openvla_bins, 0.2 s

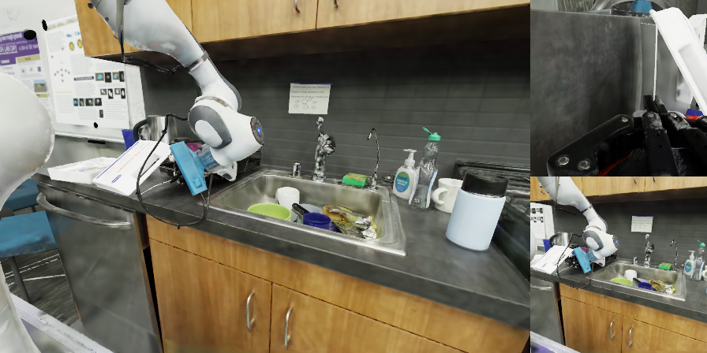R -289 10 715, -80 36 49, -42 -91 -2, 3. Camera 280, 2 -96 -29

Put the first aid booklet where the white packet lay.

131 133 128 128 128 128 64
